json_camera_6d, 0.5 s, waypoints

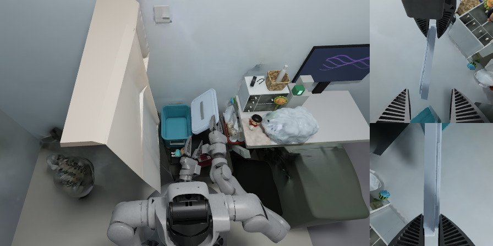R 171 -24 1220, 2 -79 62, -72 -44 -54, 26. L 62 102 1287, 25 -92 30, 79 37 49, 72. Camera 1352, 1 -52 -86
{"right": {"position": [0.171, -0.024, 1.220], "rotation": [-0.697, 0.429, 0.574, -0.717, -0.441, -0.540], "gripper": 0.026}, "left": {"position": [0.062, 0.102, 1.287], "rotation": [0.558, -0.110, -0.822, 0.790, 0.373, 0.487], "gripper": 0.072}}

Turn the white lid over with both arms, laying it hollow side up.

{"right": {"position": [0.171, -0.026, 1.218], "rotation": [-0.699, 0.422, 0.578, -0.715, -0.440, -0.543], "gripper": 0.000}, "left": {"position": [0.065, 0.091, 1.288], "rotation": [0.559, -0.097, -0.824, 0.796, 0.343, 0.499], "gripper": 0.076}}
